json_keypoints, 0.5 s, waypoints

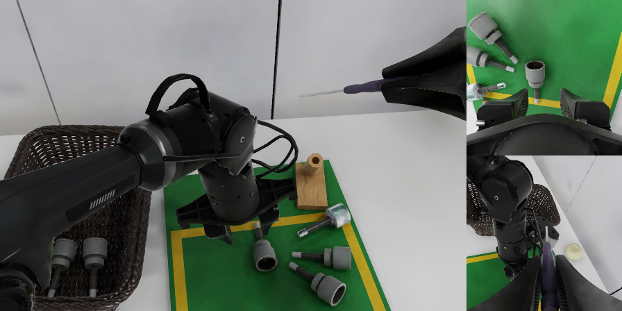R 319 -198 336, 47 77 -44, 88 -36 31, 10. L 373 -77 72, 14 -20 -97, -3 98 -20, 40. Camera 5 -9 583, 70 -10 -71, -14 -99 0
{"right": {"points": [263.3, -290.8, 388.1, 305.8, -193.0, 331.1, 332.6, -203.9, 340.4]}, "left": {"points": [356.2, -53.1, 188.3, 372.2, -47.4, 65.8, 374.3, -106.1, 78.0]}}

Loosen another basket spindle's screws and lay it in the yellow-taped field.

{"right": {"points": [303.6, -254.0, 378.5, 336.3, -165.4, 303.9, 354.8, -172.8, 306.0]}, "left": {"points": [379.3, 35.9, 255.4, 399.9, 36.4, 133.4, 398.6, -21.7, 147.6]}}
